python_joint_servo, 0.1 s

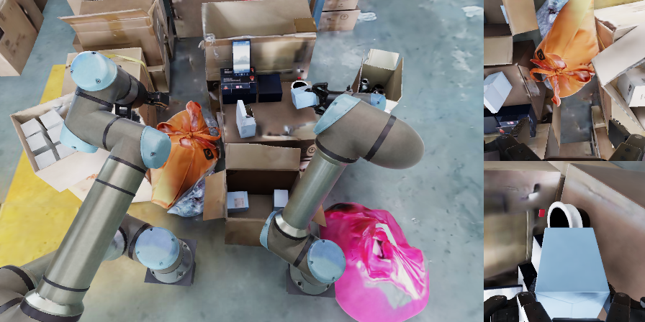R joints 59 -60 107 -148 -32 206, 700 -243 441, 51 68 -52, -48 -28 -83, 66. L joints 72 -127 113 -105 -82 -16, 374 307 732, 49 0 -87, 0 100 -1, 88. Camera -178 -3 1403, 49 2 -87, 7 -100 1
right.servo_j([1.038, -1.043, 1.872, -2.588, -0.558, 3.590])
right.gripper.move(0.066)
left.servo_j([1.249, -2.223, 1.971, -1.825, -1.426, -0.275])
left.gripper.move(0.088)

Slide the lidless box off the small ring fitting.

right.servo_j([1.062, -1.122, 1.921, -2.631, -0.681, 3.294])
right.gripper.move(0.064)
